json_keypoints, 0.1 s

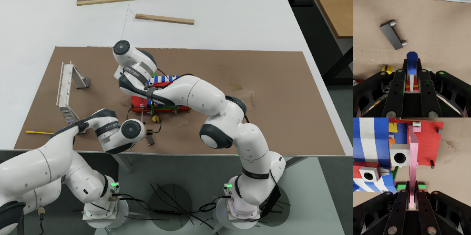R 511 184 194, 26 -3 -96, -11 99 -6, 9. L 244 165 101, 35 4 -94, -6 100 3, 16. Camera -189 -7 1126, 46 -1 -89, 0 -100 2
{"right": {"points": [479.4, 187.7, 310.0, 512.5, 169.6, 195.1, 509.4, 198.5, 193.3]}, "left": {"points": [202.8, 159.7, 213.2, 243.4, 182.8, 101.3, 245.4, 147.1, 100.3]}}

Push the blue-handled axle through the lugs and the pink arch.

{"right": {"points": [472.6, 181.8, 309.1, 508.2, 170.6, 194.6, 506.0, 190.8, 193.7]}, "left": {"points": [203.3, 159.5, 214.3, 244.5, 175.0, 102.2, 245.7, 154.9, 101.7]}}
